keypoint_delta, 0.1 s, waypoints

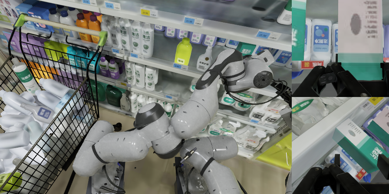R 648 716 588, -19 37 91, -69 -71 15, 66. L 507 657 763, 21 43 88, -97 1 23, 58. Camera 1141, 0 80 60, 100 0 0

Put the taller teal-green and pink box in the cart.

R500500500503504499497497501 L472499455532493493454495514
